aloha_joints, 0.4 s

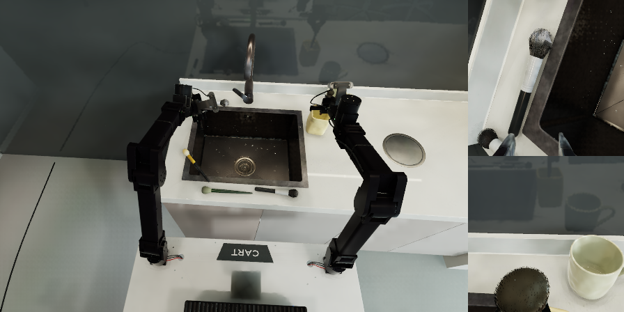R joints -1 103 80 7 -2 -1, 563 -297 188, 95 4 -31, 4 -100 -1, 13. L joints -7 121 103 -24 13 67, 574 195 98, 67 -31 -67, -74 -30 -60, 32. Camera -143 34 912, 51 2 -86, 4 -100 0
[-0.116, 2.116, 1.792, -0.421, 0.230, 1.169, 0.36, -0.024, 1.794, 1.391, 0.115, -0.035, -0.023, 0.15]

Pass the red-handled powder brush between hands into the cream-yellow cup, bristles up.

[-0.118, 2.391, 2.152, -0.569, 0.136, 1.504, 0.37, -0.040, 1.866, 1.308, 0.240, -0.036, -0.007, 0.00]
